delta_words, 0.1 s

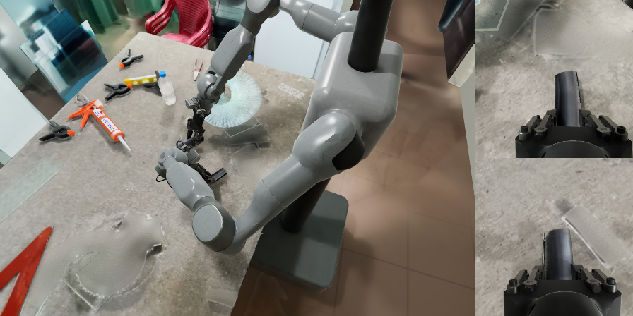R -211 1051 766, -34 91 -23, -57 0 82, 39. L -104 1060 584, 41 86 30, 58 0 -81, 33. Camera 1097, 0 84 54, 100 0 0

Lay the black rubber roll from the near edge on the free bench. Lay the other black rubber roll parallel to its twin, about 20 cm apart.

R left 1 down 7 near 4 tipaway 0 close 39 L right 1 down 3 away 3 tipaway 0 close 33
